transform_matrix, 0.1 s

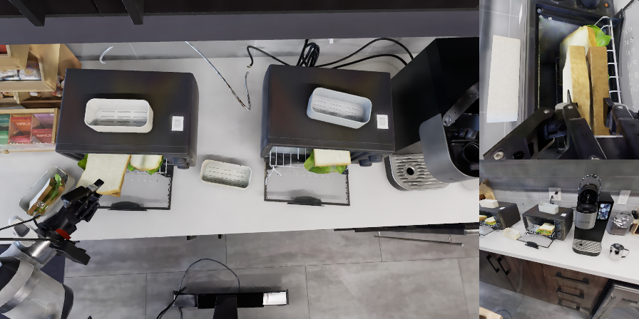R 551 358 150, 77 -56 -29, -33 4 -94, 27. Camera 452 9 963, 21 -3 -98, 0 -100 3
matrix: -0.542 -0.333 0.772 0.551 -0.825 0.036 -0.564 0.358 0.160 -0.942 -0.294 0.150; gripper: 0.027

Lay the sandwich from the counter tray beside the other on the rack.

matrix: -0.555 -0.335 0.761 0.585 -0.812 0.023 -0.583 0.370 0.178 -0.942 -0.285 0.139; gripper: 0.000
